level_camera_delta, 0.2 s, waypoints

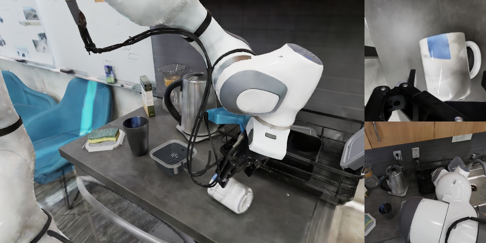R 111 420 474, -28 94 19, 83 14 54, 88. Camera 506, -2 46 89, 100 5 0

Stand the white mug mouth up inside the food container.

R491494505486494475501
